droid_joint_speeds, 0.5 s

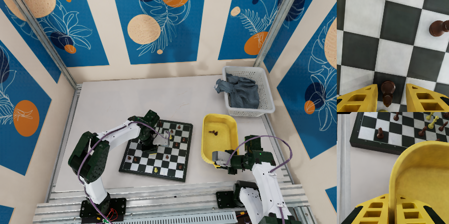R joints -10 45 28 -62 -47 -93, 143 -209 104, 27 70 -67, 96 -15 23, 5. L joints -36 104 68 -47 12 55, 258 71 42, -3 -25 -97, -100 4 3, 26. Camera -138 4 954, 55 -1 -83, -5 -100 -2

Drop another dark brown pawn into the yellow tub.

[0.00, 0.00, 0.00, 0.00, 0.00, 0.00, 1.00, 0.00, -0.01, 0.00, 0.00, 0.01, 0.01, 0.78]
